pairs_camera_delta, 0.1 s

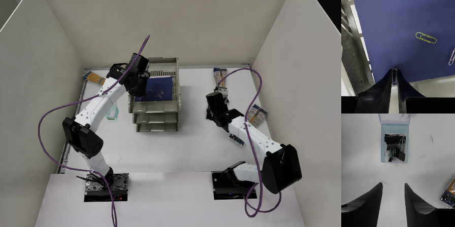R 220 -2 955, 12 -27 95, 99 12 -9, 29. L -141 -92 892, 7 -1 100, 98 16 -7, 7. Camera 968, -1 -50 -86

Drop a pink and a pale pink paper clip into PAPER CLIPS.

R: position x=+0 y=+0 z=+0 rotation rx=+0.0 ry=+0.0 rz=-0.1 grip=-1 | L: position x=+9 y=-12 z=-2 rotation rx=+2.1 ry=+2.2 rz=-0.3 grip=-5
